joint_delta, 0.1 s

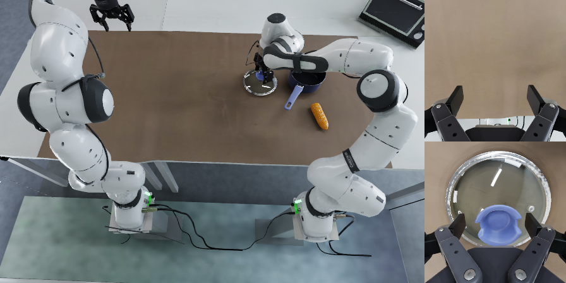R joints -34 44 66 -101 -44 115 113, 602 -174 41, 0 1 -100, -92 -40 0, 87. L joints -2 2 2 -86 -2 88 3, 562 437 343, -3 -3 -100, 0 -100 3, 88. Camera -245 23 1077, 42 3 -91, 5 -100 -1

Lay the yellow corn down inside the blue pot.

R497497503500504493496501
